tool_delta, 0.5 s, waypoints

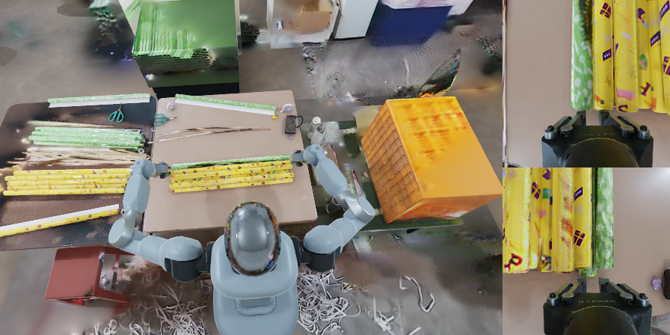R 231 1413 773, -23 89 40, -8 -43 90, 20. L -498 1414 706, 15 89 43, 9 42 -90, 20. Camera 1435, -1 89 45, 100 1 0

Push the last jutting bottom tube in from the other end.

R513499502502500499501 L501501501500502500500
